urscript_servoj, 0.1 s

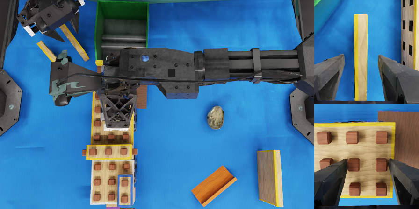R joints 1 34 -30 3 69 -2, -11 103 139, -4 29 -96, 100 4 -3, 46. L joints 51 -1 34 -20 62 113, 186 239 85, -25 -18 -95, -61 79 1, 38. Camera -134 11 681, 21 -2 -98, 1 -100 2
servoj([0.0089, 0.6003, -0.5200, 0.0460, 1.2041, -0.0397]) # right
rq_move(63) # right
servoj([0.8855, -0.0099, 0.5970, -0.3477, 1.0903, 1.9683]) # left
rq_move(97) # left

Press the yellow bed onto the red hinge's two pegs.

servoj([0.0082, 0.6341, -0.5951, 0.0444, 1.2738, -0.0357]) # right
rq_move(126) # right
rq_move(98) # left
